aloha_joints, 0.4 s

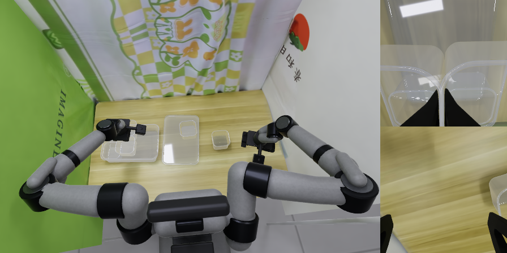R joints -33 110 -42 -136 -39 -45 -45, 267 -309 164, 0 0 -100, 28 96 0, 89. L joints -60 74 -71 -117 -6 26 -64, 379 273 133, -1 0 -100, -99 11 1, 3. Camera -36 -10 1126, 41 -2 -91, -8 -100 -2
[-1.048, 1.295, -1.247, -2.039, -0.103, 0.459, -1.116, 0.04, -0.570, 1.918, -0.730, -2.365, -0.689, -0.785, -0.783, 0.99]

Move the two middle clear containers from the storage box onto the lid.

[-1.055, 1.303, -1.249, -2.051, -0.096, 0.474, -1.109, 0.00, -0.647, 1.872, -0.813, -2.331, -0.709, -0.797, -0.802, 0.99]
